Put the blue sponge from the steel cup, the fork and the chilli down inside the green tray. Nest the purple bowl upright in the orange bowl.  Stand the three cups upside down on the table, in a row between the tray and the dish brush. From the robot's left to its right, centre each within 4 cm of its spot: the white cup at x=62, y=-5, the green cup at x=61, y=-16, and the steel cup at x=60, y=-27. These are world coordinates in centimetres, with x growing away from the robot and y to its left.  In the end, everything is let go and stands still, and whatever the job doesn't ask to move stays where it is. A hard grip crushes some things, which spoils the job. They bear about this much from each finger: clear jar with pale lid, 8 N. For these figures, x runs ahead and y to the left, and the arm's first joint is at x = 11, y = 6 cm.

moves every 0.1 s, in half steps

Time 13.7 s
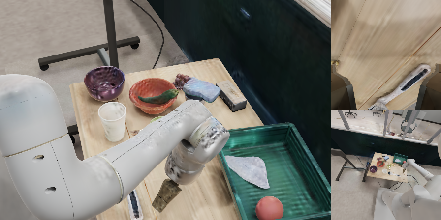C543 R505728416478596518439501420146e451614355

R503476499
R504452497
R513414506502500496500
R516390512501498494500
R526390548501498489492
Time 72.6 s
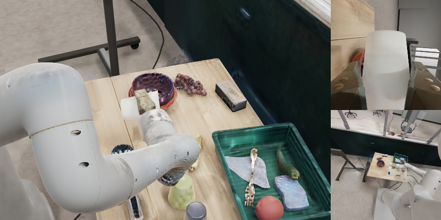C543 R483701474475523594494403523082e459614362

R535502481486542553500e473492472
R534504479488540554500
R533502480492540556500
R533504482492540556500
R533508482496540556500
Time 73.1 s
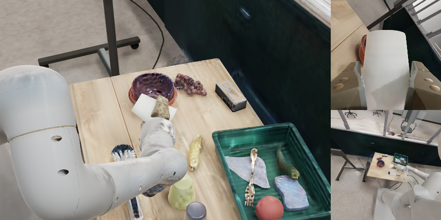C543 R492702469498526597547415524082e454612357

R533508482501540555500e476508471
R530512483504540557500
R530514483507542556500
R526520486509540555500
R524522487511540556500
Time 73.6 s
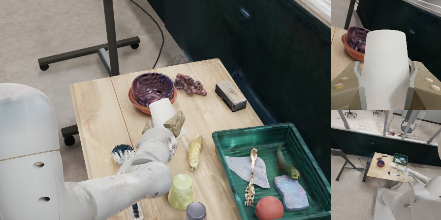C543 R502706464521528594588453495082e448616350

R520532490515540553500
R515536492518538551500
R505556494517532543500
R501568498517526534500
R496572494511514518500
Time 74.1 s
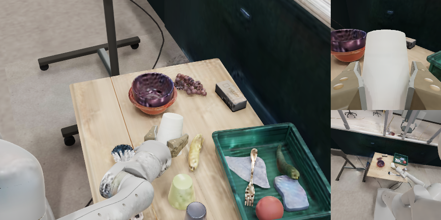C543 R505721462538528588592496461082e441638337

R493570488506504507500
R492558479
R487546476
R490536480e498518495
R492534485
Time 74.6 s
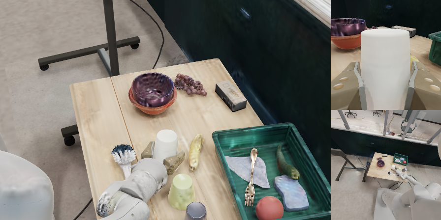C543 R503732457538528588592498461082e442645336

R496518494500500500524
R499506497500500500524
R500502500500500500513
hold
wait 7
R500474500
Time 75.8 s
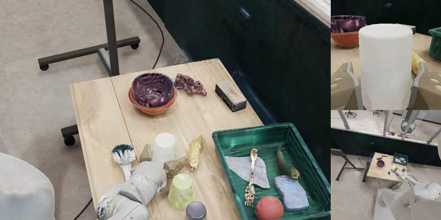C543 R502733456538528588592498461105e441644336

R500450500
R503408495
R502382490
R505370465491500500517
R505374443485500504517
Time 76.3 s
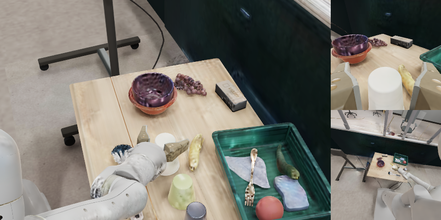C543 R502709452538531587592501460117e434621338

R509402416481500502524
R508434402479500501517
R508466417485500499511
R505482443492498498500
R500496471
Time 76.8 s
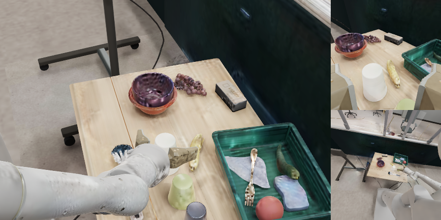C543 R503697433537541584592498461139e427593347

R502498492
hold
hold
hold
hold
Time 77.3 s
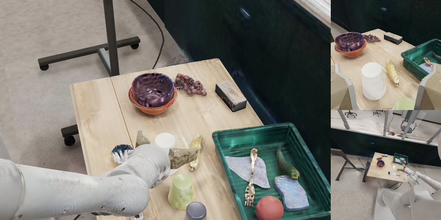C543 R504697432537541584592498461139e426592347

hold
hold
hold
hold
hold
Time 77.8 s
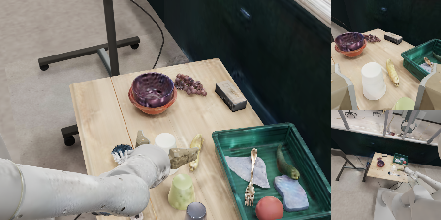C543 R504697432537541584592498461139e426592348

hold
hold
hold
hold
hold
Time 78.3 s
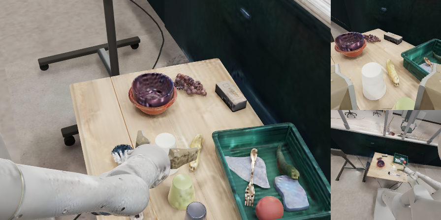C543 R504697432537541584592498461139e426592348

done
